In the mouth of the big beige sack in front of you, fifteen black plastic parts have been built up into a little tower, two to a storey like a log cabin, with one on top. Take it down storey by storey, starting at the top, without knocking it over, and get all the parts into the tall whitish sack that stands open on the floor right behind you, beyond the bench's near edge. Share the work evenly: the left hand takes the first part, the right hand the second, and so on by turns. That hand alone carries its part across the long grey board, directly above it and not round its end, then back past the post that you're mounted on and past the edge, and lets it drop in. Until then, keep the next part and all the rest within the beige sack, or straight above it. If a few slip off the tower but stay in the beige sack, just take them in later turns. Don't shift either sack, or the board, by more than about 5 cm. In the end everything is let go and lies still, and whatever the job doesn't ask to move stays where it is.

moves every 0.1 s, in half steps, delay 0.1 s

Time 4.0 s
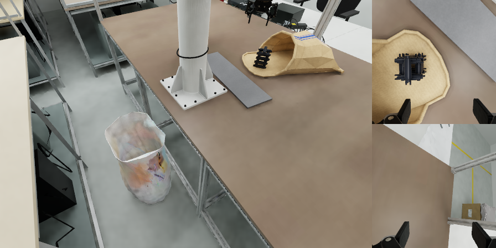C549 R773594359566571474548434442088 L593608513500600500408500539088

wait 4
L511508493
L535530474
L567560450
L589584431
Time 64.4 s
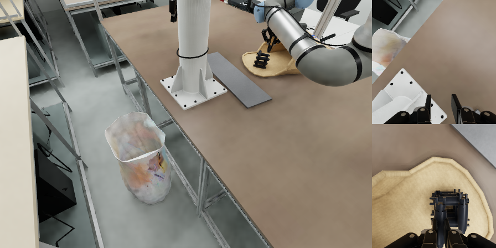C549 R614632499500600500409500541011 L482599514481596482527523594033

R504492502
R501492504
R501494504
R502496502
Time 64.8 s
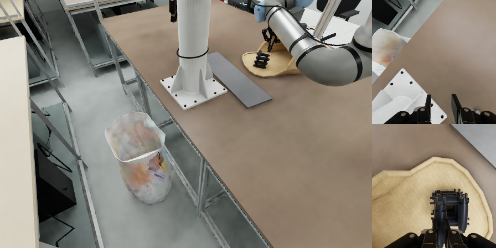C549 R614632499500600500409500540011 L482599514481596482527523594033

hold
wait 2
R485506490498498500490
R448522465498494502490
R391542422494486501490
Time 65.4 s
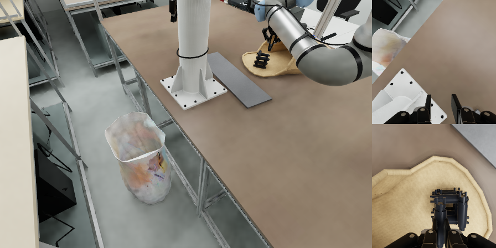C549 R614631499500600500408500540011 L482599514481596482527523594033

R327560370492478503490
R345552382492480503490
R306552339492474503490
R276540295489466505490
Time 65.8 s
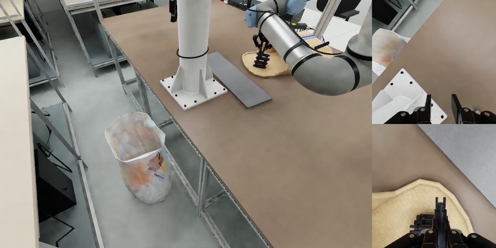C549 R598636488500600498406500533012 L482599514481596482527523594033

R314528326492472503490
R291510284491466505490
R349502336496474503490
R330480295495468505490
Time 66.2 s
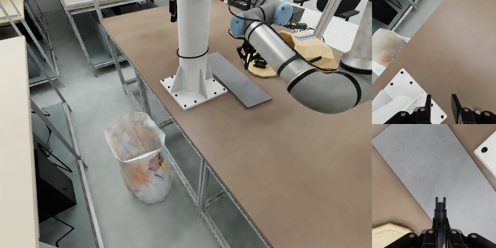C549 R574640466498600494402500521012 L482599514481596482527523594033

R374480343498476504490
R357456303497468506490
R356430278499464508490
R386436318499470506490
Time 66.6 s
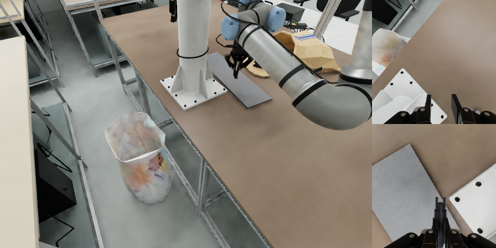C549 R556637445497600493400498509012 L482599514481596482527523594033

R395414308499466508490
R412402318501466510490
R427392326501466510490
R444396348503470510490
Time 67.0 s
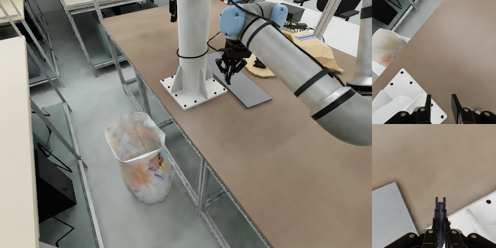C549 R542628422495600492400494495012 L482599514481596482527523594033

R464416387501476508490
R479442427501484506490
R489466456500490504490
R495482477
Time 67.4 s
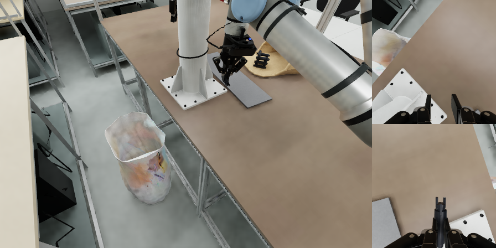C549 R537617407492599492402491485012 L482599514481596482527523594033

R498492488
R499498492
R499500494
R500502496
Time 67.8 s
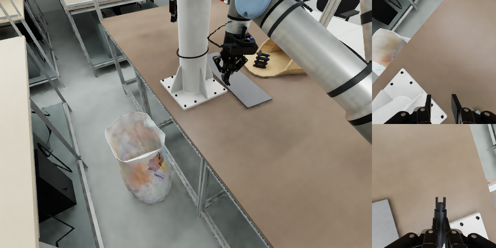C549 R536615405491599492402490483012 L482599514481596482527523594033

hold
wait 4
R490506503502502500490
R465524510502506500490
R425548519502512502490
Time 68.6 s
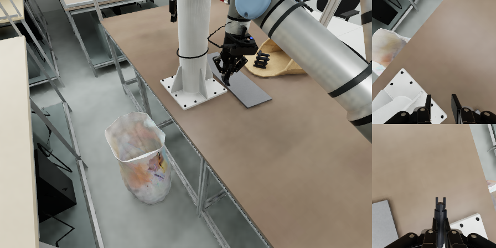C549 R536616405491599492402490483012 L482599514481596482527523594033

R375578529503518504490
R322602536503524506490
R274622538505530509490
R311598531503526506490
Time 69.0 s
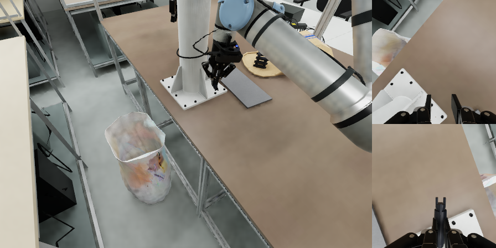C549 R523624408490599493401489489012 L482599514481596482527523594033

R281602527503530508490
R251602523503532510490
R296578517503526508490
R262580515503530510490
